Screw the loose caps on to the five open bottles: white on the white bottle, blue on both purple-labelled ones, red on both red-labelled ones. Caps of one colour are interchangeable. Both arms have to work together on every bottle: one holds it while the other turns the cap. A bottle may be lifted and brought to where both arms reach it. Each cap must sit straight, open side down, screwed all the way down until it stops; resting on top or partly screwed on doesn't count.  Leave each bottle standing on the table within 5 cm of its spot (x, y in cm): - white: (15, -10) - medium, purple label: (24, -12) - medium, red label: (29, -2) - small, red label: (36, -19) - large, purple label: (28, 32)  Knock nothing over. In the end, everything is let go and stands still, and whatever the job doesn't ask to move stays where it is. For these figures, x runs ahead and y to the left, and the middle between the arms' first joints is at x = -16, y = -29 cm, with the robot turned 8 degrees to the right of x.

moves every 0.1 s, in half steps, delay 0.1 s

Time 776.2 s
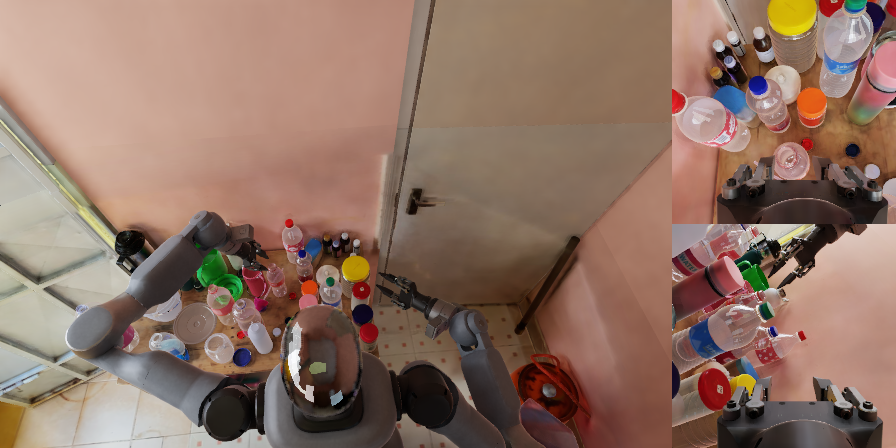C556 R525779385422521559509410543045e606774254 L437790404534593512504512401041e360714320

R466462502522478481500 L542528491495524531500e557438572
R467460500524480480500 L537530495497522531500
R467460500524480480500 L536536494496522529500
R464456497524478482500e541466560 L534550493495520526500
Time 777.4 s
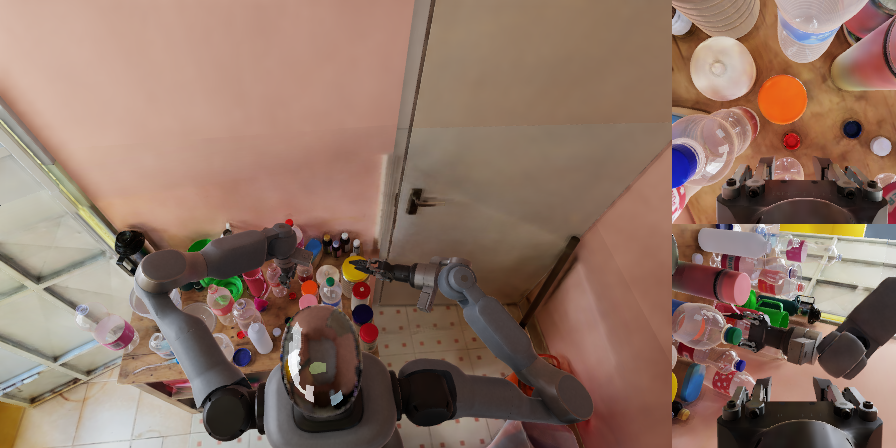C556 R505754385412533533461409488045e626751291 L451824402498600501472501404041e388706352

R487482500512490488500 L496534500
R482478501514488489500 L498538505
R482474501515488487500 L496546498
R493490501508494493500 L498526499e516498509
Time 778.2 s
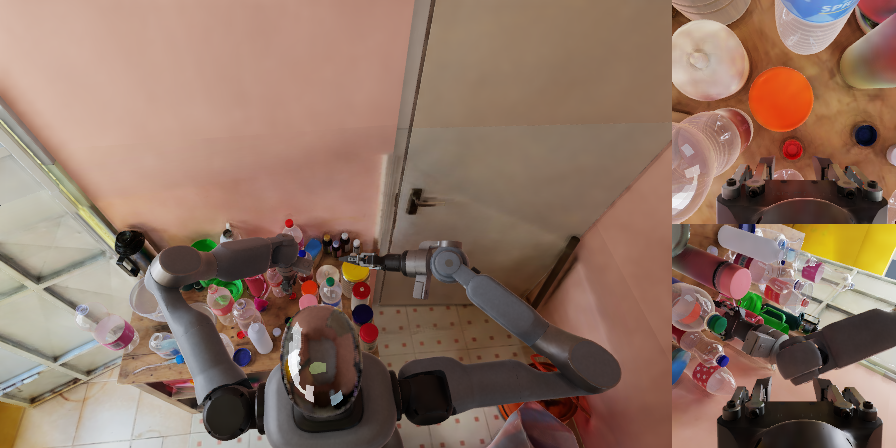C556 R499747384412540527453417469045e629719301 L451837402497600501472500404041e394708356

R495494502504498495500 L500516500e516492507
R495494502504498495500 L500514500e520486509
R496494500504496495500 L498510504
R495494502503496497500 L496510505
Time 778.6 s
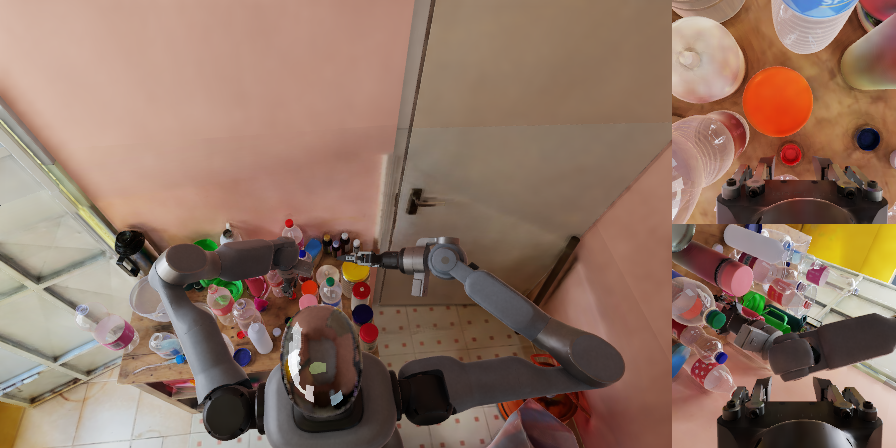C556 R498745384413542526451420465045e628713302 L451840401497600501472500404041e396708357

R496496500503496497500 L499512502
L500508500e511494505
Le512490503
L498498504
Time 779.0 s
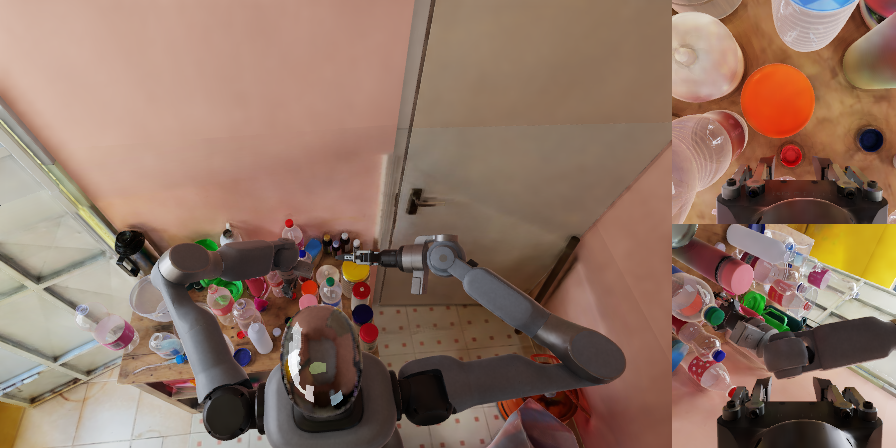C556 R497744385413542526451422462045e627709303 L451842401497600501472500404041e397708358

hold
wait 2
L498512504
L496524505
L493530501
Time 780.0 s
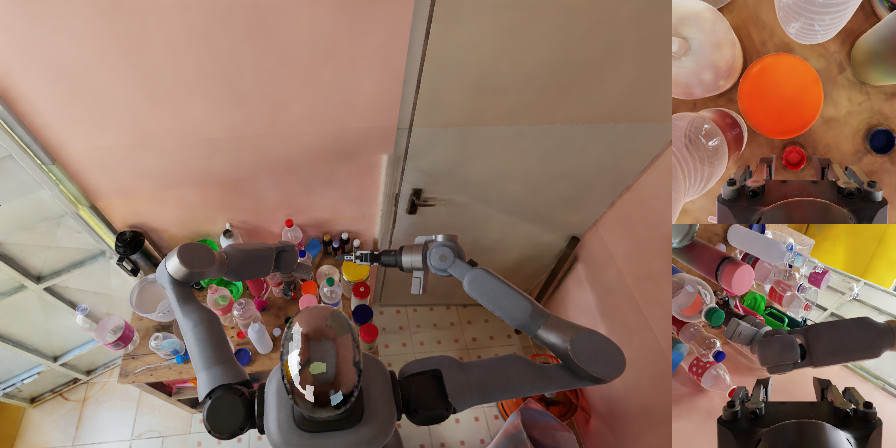C556 R497744385413543525450422462045e627709303 L450848402498600501472500404041e400710359

L497508503
L500512500
L499516497
L499510497
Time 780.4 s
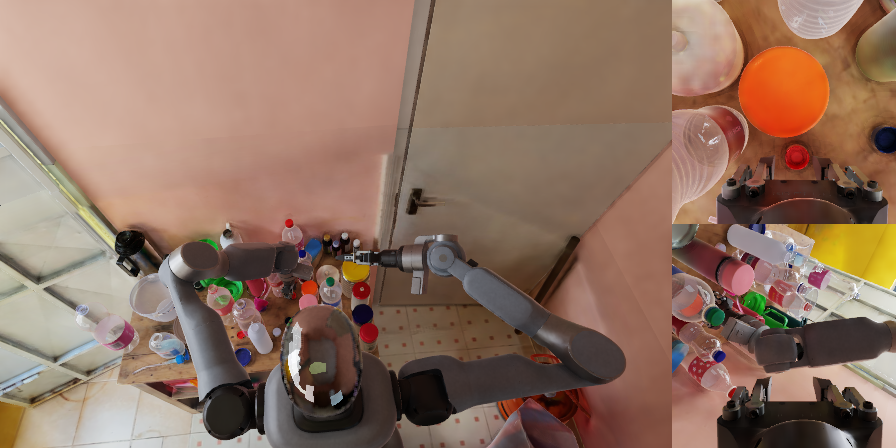C556 R497744385413543525450422462045e627709303 L450849403497600501472501404041e401710360

L499504497e508494502
Le508494502
hold
hold
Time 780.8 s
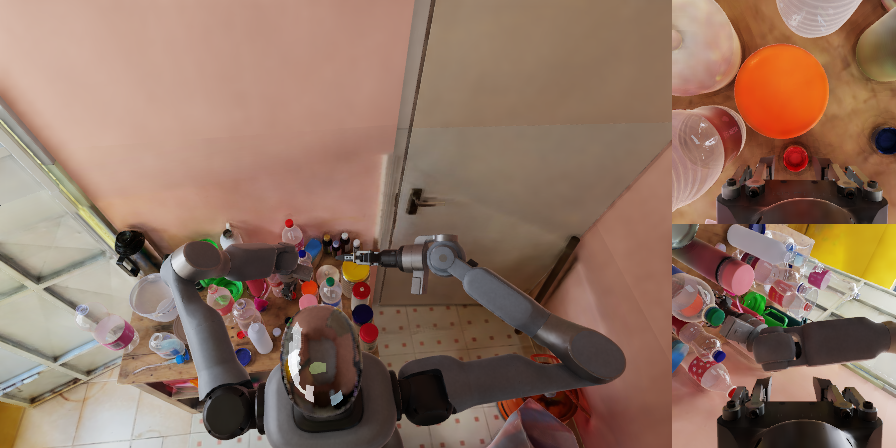C556 R497744385413543525450422462045e627709303 L449850403497600501472500404041e402710361

hold
L501500498500502500471
L500500500502502501471
L500500500500500500480
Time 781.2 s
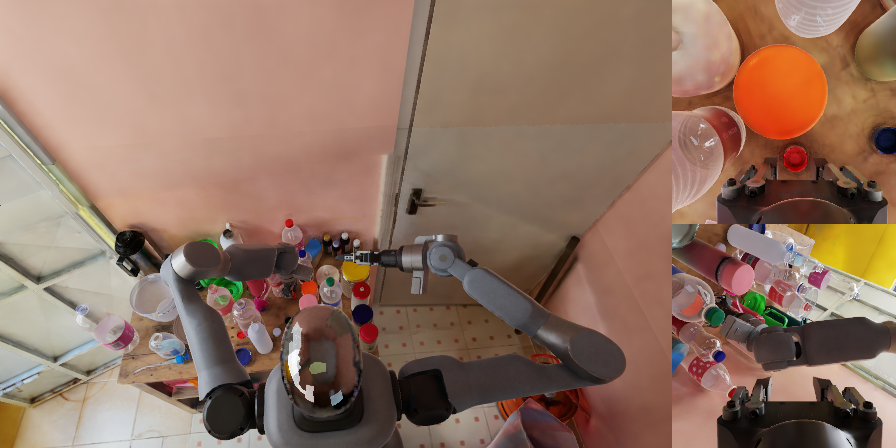C556 R497744385413543525450422462045e627709303 L450850403497600502471501404031e402710361

L500500500500500500485
L500500500500500500485
L500500500500500500485
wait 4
R493504501500500509500 L500470500
R485506500501498516500 L502440501
R482512496500498520500 L503424503
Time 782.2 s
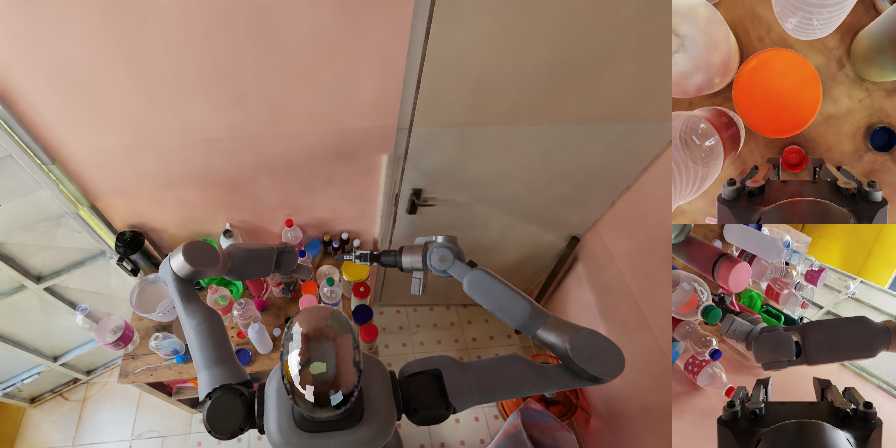C556 R496744385411539525454420461045e627710304 L449847402497600501471500404028e402708360

R488510497499498513500 L504452500
R490510498499498513500 L503452497
R487506500503498517500 L502440495e500448480
R485512500501498518500 L504424502e501440474
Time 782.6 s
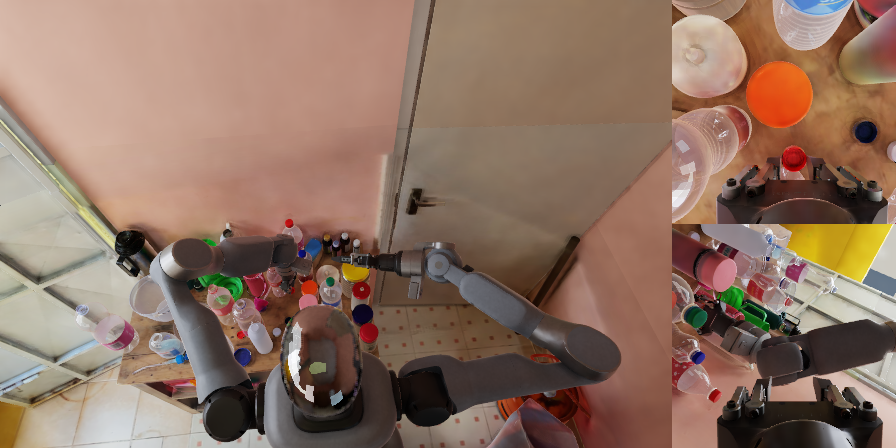C556 R493746384407528524464416459045e627712305 L450835402497600501471500404028e400700356

R489512499499498511500 L502450501
R489512499499498511500 L502452495501502494490
R487508500501498516500 L504440491501502489490
R485514500501498518500 L506424496501502487490e474456460
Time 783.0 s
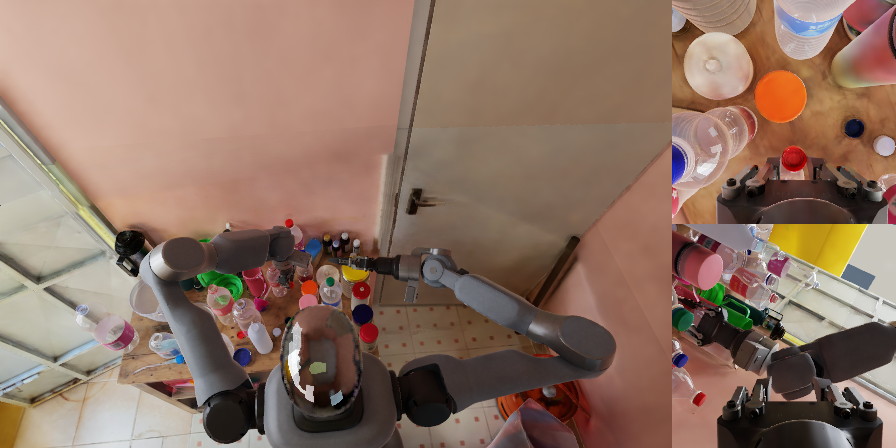C556 R490747384404517522474413458045e626710309 L450823402500600502471501404029e399691352

R491510500499500511500 L507452494499502493490e492468474
R489512499499498511500 L502452492501502489490
R485506500502498519500 L505442485499504482490
R485516500501498518500 L507426490501504478490
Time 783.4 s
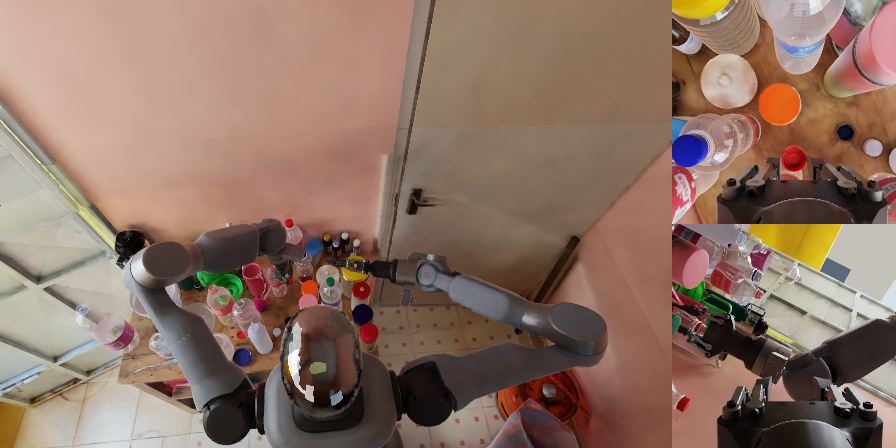C556 R487748384402506521485411456045e624707315 L451811400508600502469504405029e394685345

R491512500499498511500 L508452493501504487490
R489512499501498512500 L507454490501504483490
R484510501502498519500 L511440481498506475490
R483516499499498517500 L503440488500504476490
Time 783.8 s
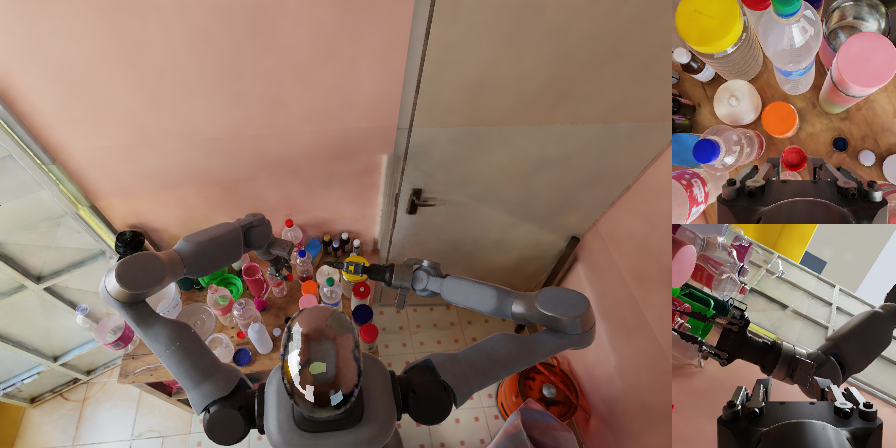C556 R484749383402494519497411455045e620706325 L453800398522598501467509406029e385683336

R484516501500498520500 L508440486502506477490
R482514501501496522500 L511434481502506472490
R484518501499498517500 L508442486502506477490
R483514503501498518500 L507444485500506476490
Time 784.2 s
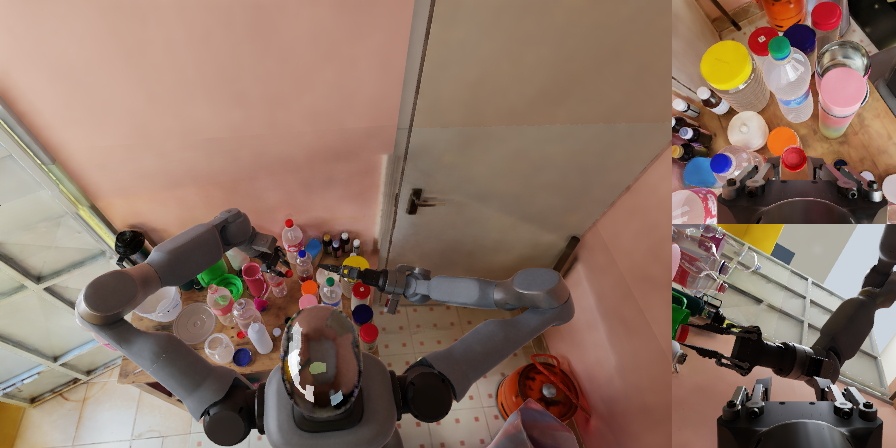C556 R480752383403480516511412454045e614709338 L455787395539592501465516408029e375685325

R482512501503498521500 L510434483500506471490
R486516502501498516500 L504442491502504477490
R486514502501498518500 L507442490502504477490e468530470
R480510504503498523500 L508432486502506472490e467536467
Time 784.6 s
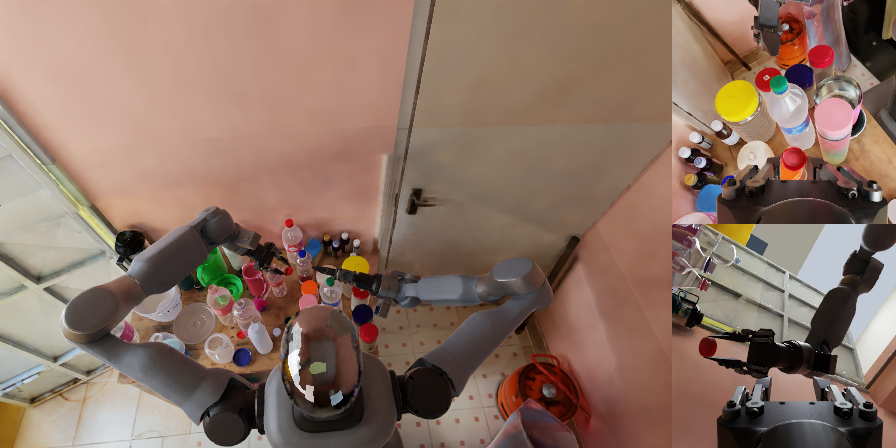C556 R477753382407466513524415453045e608716349 L456775391555583498464522409029e368690318

R481516502501498518500 L502444490500504476490
R476510504501498516500 L503446488499504478490
R473502505501498516500e473558525 L507444485500506476490
R472502503501498516500e476558520 L505446489502504477490
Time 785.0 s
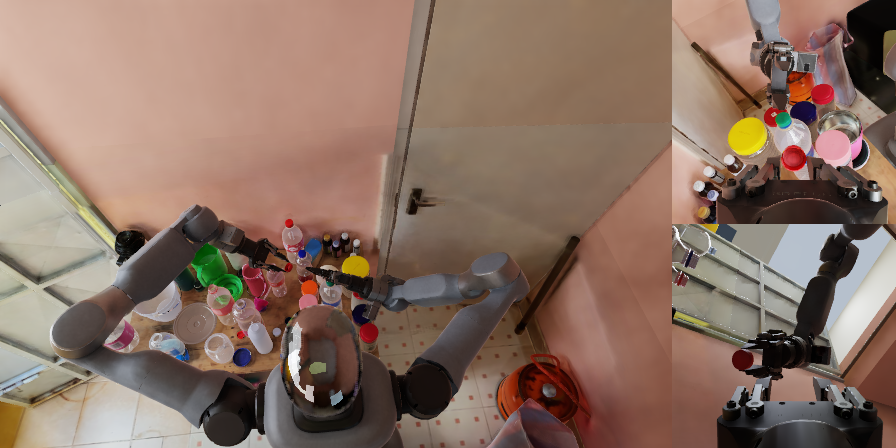C556 R472755382412453510537420453045e600726357 L458762388569572496465528411029e363695312

R488504503500500509500 L501470494501502487490
R488498503 L500478496500502491490
R488492508 L503472493501504489490
R485490504 L500472496501502487490
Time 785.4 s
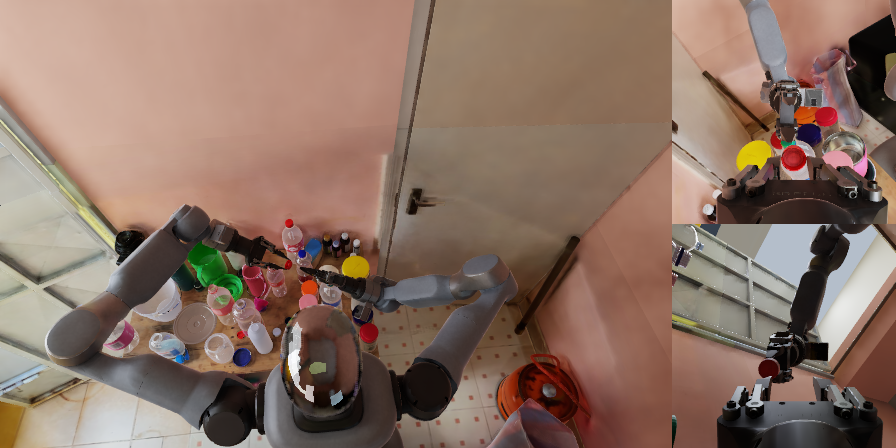C556 R468755382415448510542422453045e597732360 L459755386576564494466533412029e361697310

R488490503 L500478496501502489490
R490490502e500508500 L500484496499502493490
R492492503e501508498 L502486496501502494490
R495496502 L501488498
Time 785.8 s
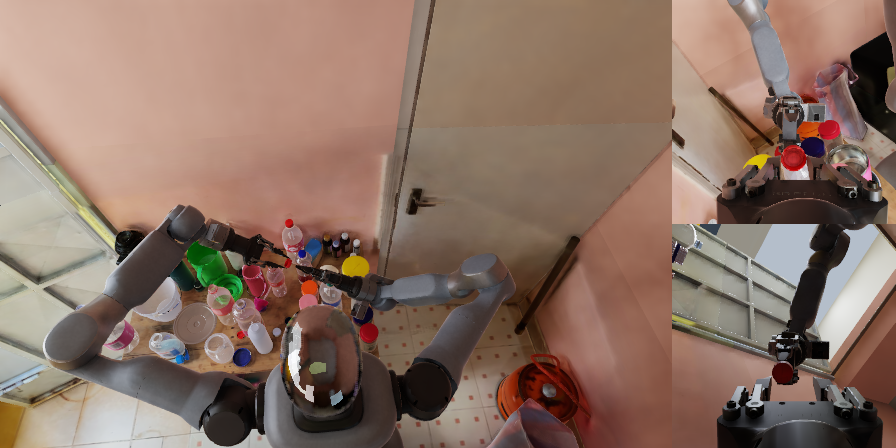C556 R466753383415448510542423452045e596733361 L459751385580559493467535412029e360699308

R495498502 L499488497498500495490
R493496501 L500486496499500493490
R495496502 L498490499
R497496503 L500494500e503492499
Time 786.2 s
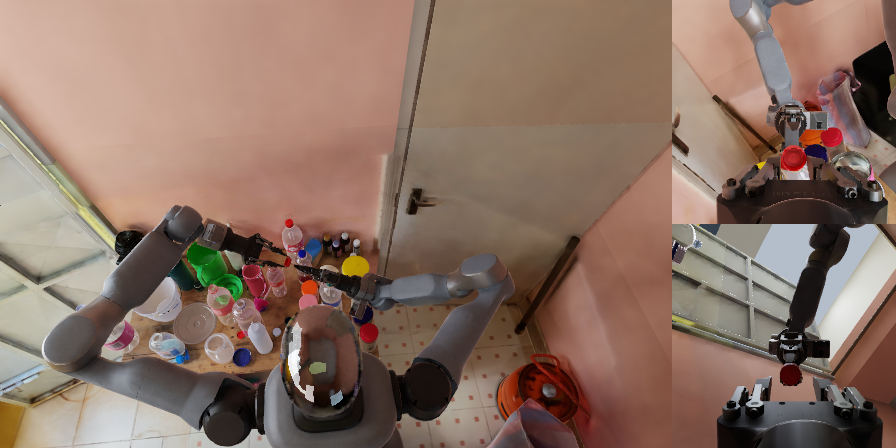C556 R464753383415448509542423453045e596733361 L459748385583556493468536412029e359700308

Le504490502
hold
hold
hold
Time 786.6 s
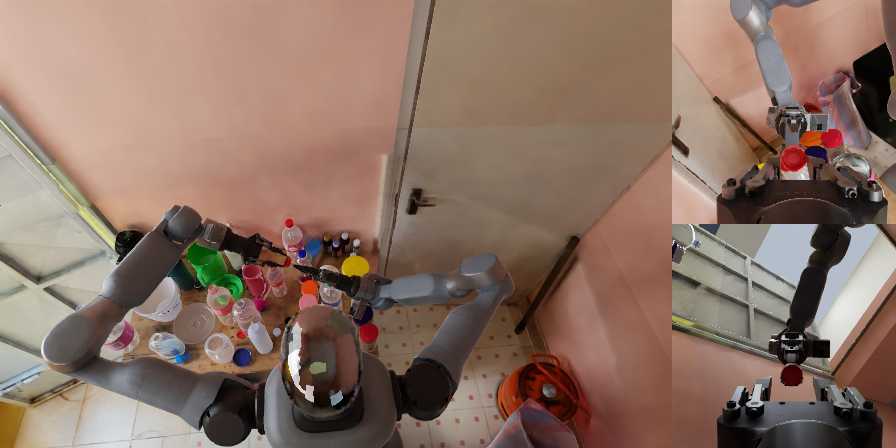C556 R464752383415448510542423453045e595733361 L459748384583556493468536412029e360699307

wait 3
R486490502501500503500
R471480506500500504500
R467478505
R472484503
R486492502
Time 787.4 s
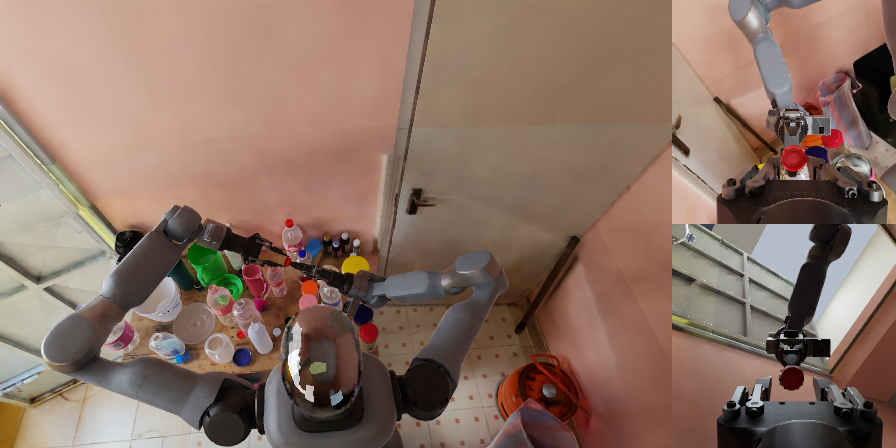C556 R459749384416447510543423453045e593733363 L459748384583556493468536412029e360699307

R496496498
hold
hold
R502502501500500500467
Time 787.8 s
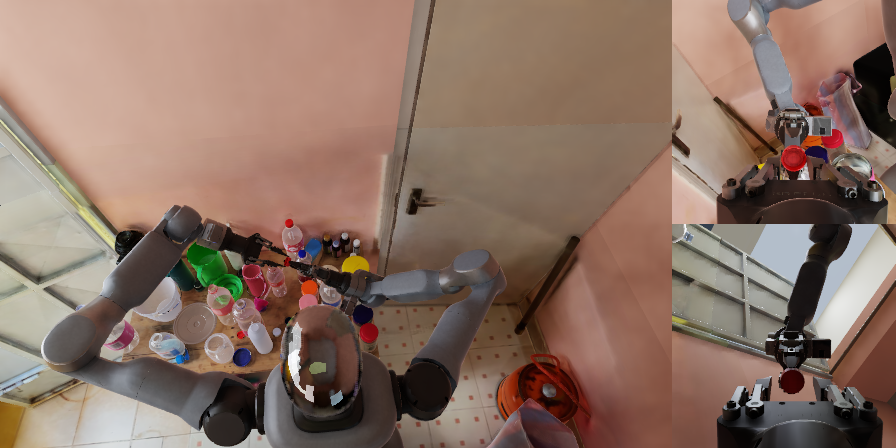C556 R458748384416446510544423453045e592733364 L459748384583556493468536412029e360699307

R502502501500500500467
R500502500500500500477
R500502500500500500484
R500502500500500500484
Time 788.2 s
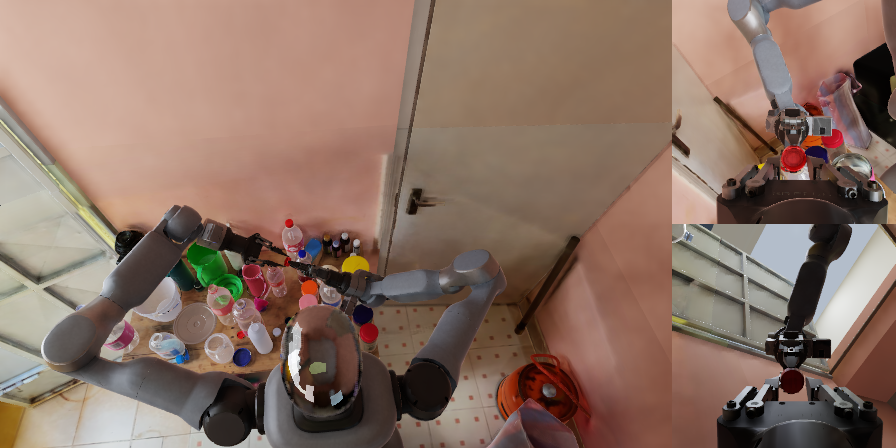C556 R458748384416446510544424453028e592733364 L459748384583556493468536412029e360699307

R500502500500500500484
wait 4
L498498499500502500540
L496498498500502500540
L474488504500500500540
L454476505500500500525
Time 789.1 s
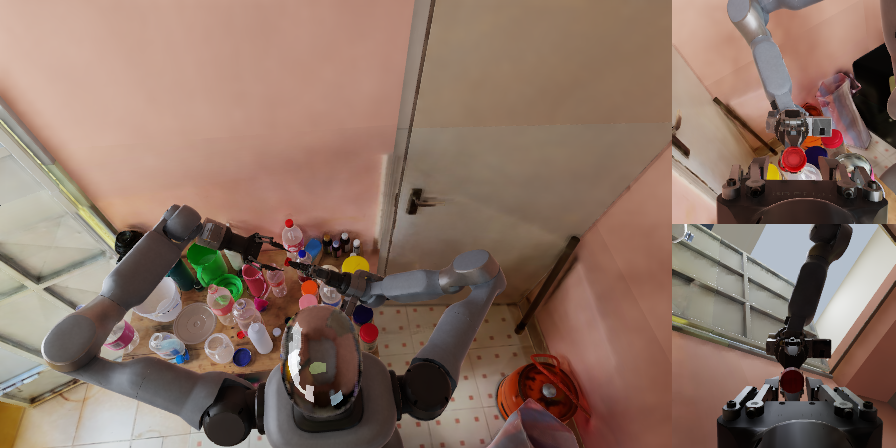C556 R458748384416446510544423453028e592732364 L458747384583556492468536413061e360699307

R500496500512500488490 L446492517497496501512
R502496501523500478490 L449520525494494504505
R505488504529502476490 L458546525491492505500
R502492501528500473490 L467556524490492507500
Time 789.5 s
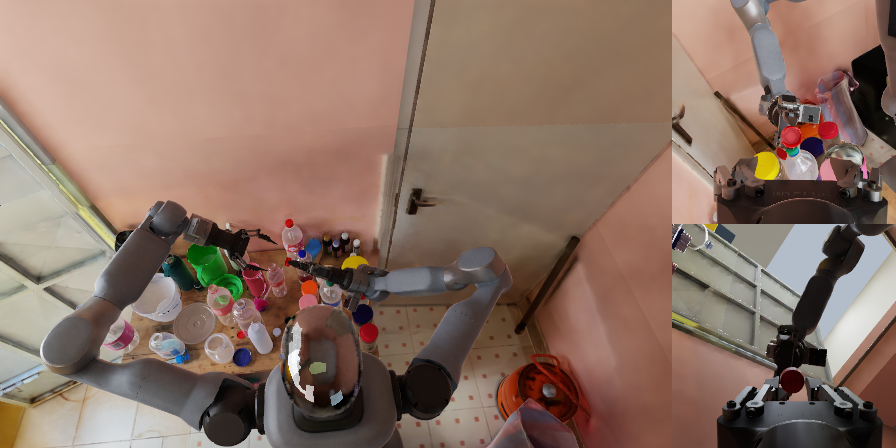C556 R458748384411455505535425444028e594726363 L449748388582557493470533411079e359700307

R502490501528500473490 L471560524490494507500e510492522
R504490502528500473490 L470560526491494505500
R504490500527500475490 L469560525490492507500
R504490502529500476490 L468560523490492507500
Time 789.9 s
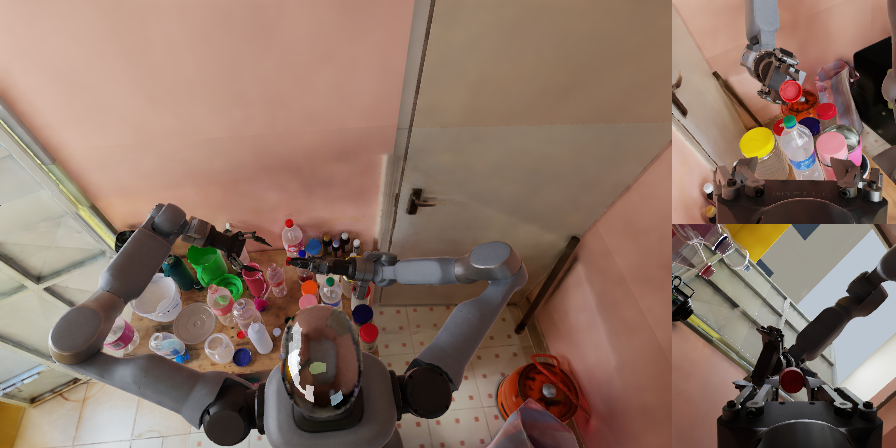C556 R458748385404474498520432430028e597713358 L443759393580560493473526408079e361699311

R502492501528500473490 L469560523490492507500
R502492501528500473490 L469562523490492507500
R503490499527500475490 L469560523490494507500
R503490499527502475490 L469560523490494507500
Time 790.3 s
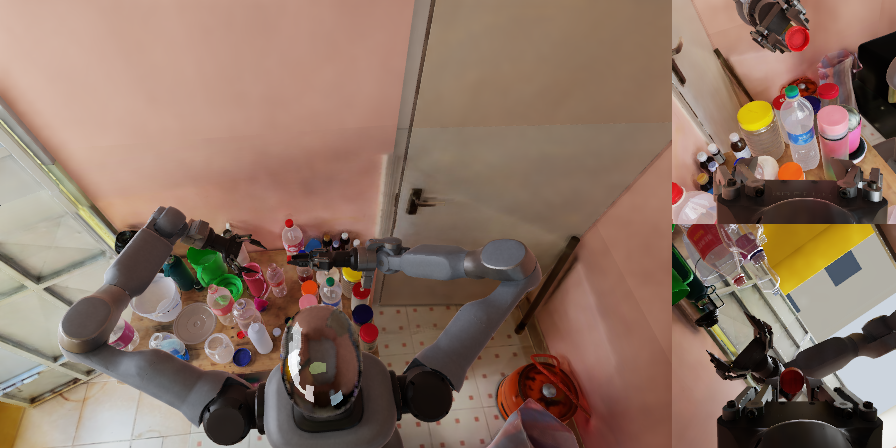C556 R459747386400494495508445417028e599701353 L437771398578563494477519405079e362701316

R503492499528500473490 L469560523490492507500
R503492499528500473490 L469560523491492505500e517502534
R502492501528500473490 L469560523491492505500e520502538
R502492496528500473490 L467562524490492508500
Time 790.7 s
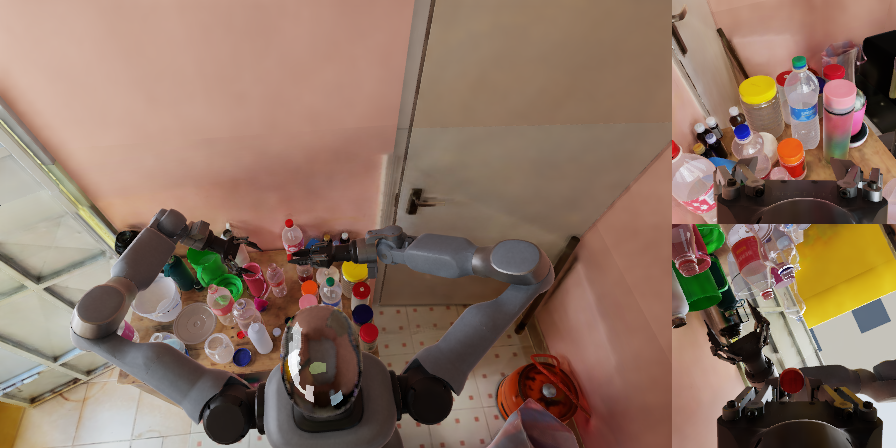C556 R460747387401515497497462408028e599690346 L431783402576565494481512403079e365702323

R501492498528500473490e497458468 L467560524490494507500
R502494496527498475490e496460470 L468558523490494507500
R500492496517498486490 L479538512494496504500
R499494497515500487490 L484534510496496505500
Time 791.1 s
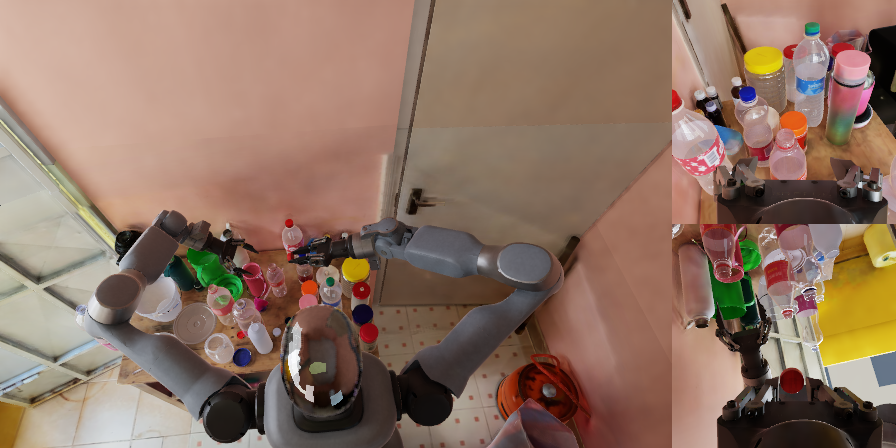C556 R460745387405532501492481402028e599681340 L425794407573568493485506401079e369705330

R503500499516500483490 L486538511496496505500
R500494496516500483490 L486540511494496504500
R501498498509500489490 L490526507
R500498496509498491490 L499520502
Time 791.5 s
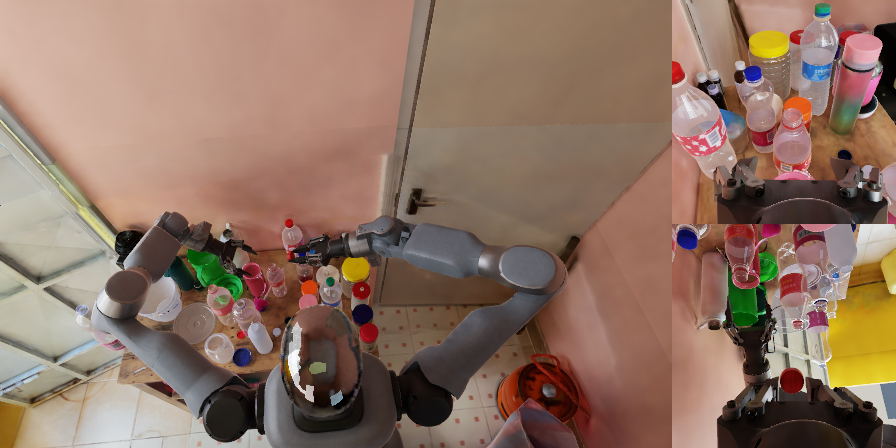C556 R461745387409542506490493401028e597675337 L422801410571570493488502401079e370707334

R501500498509500491490 L507520499
R500496500509500491490 L510520498
R501498498508500493490 L508518497497500501500
R501498498507500494490 L507516499
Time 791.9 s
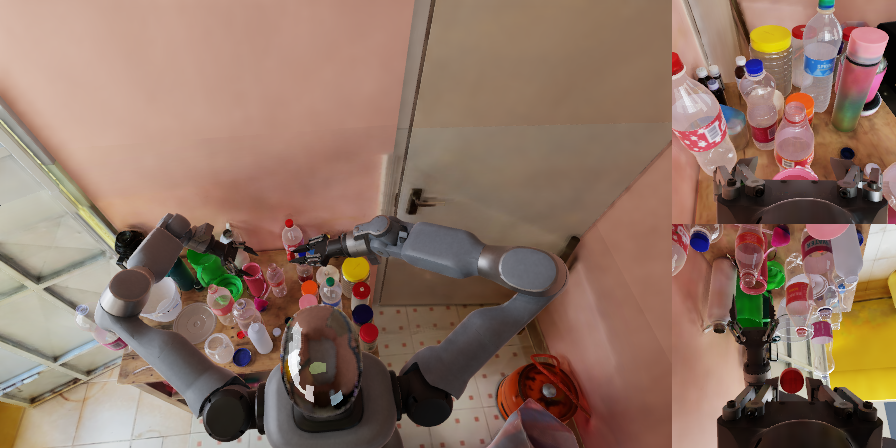C556 R461745388412546508490498401028e596673335 L423803410571570493488502401079e371709335

R500500496505498494490 L505516498
R499498497505500494490 L505516498
R500496500507500494490 L505514498
L503512497
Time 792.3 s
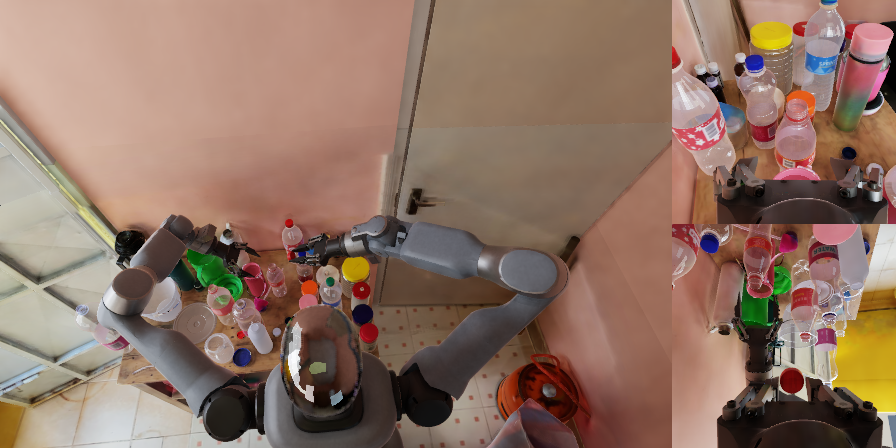C556 R461745388414549510490503401028e595671334 L425806410571570493489502401079e372709336

L502508496
L501504498e506494505
Le506492505
hold
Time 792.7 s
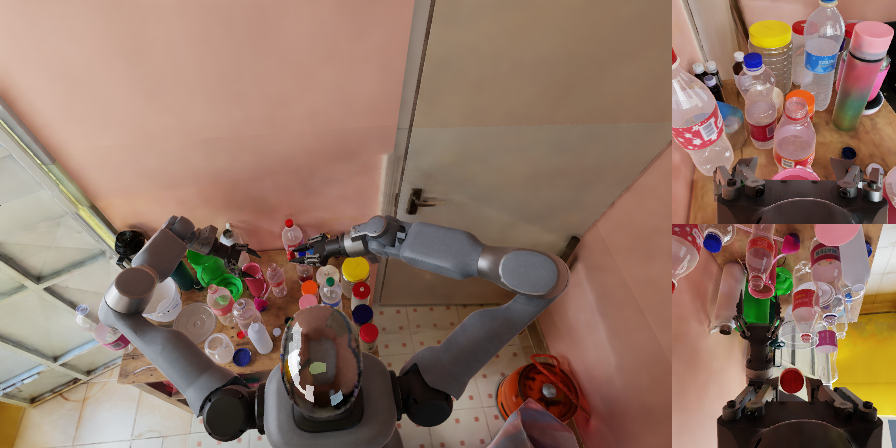C556 R461745388414550511490504401028e594670333 L425807410571570492488501401079e372709337

hold
hold
hold
hold
hold
